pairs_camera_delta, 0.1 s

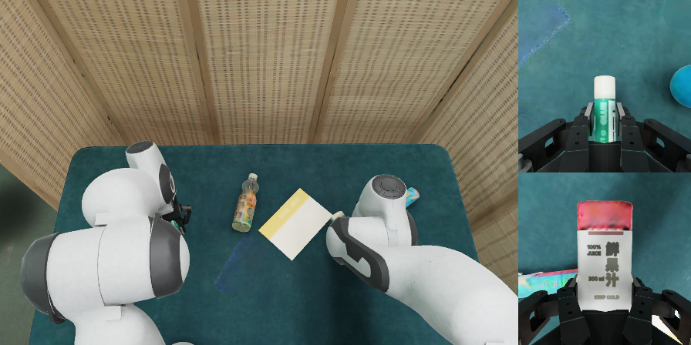R 279 202 1037, 3 53 85, -87 42 -24, 50. L -255 179 1126, 14 74 66, -96 26 -10, 23. Camera 1158, -1 -46 -89

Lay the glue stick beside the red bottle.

R: position x=+0 y=+0 z=+0 grip=-40 | L: position x=-3 y=+3 z=-10 rotation rx=-1.5 ry=-1.1 rz=+0.1 grip=-23
